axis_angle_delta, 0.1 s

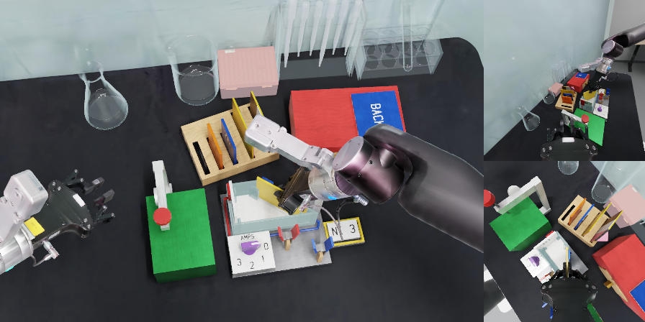R 493 -52 91, 26 39 -88, 84 -54 0, 4. L 449 230 232, 63 -66 -42, -76 -63 -16, 17. Camera 96 35 1084, 42 -2 -91, -4 -100 0

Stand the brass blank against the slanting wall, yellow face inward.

right position: 0.0 0.0 -0.1; rotation: -0.09 0.99 -0.04 0.4; gripper: 4.3
left position: 0.0 0.0 0.0; rotation: 0.33 -0.25 -0.91 0.1; gripper: 1.8
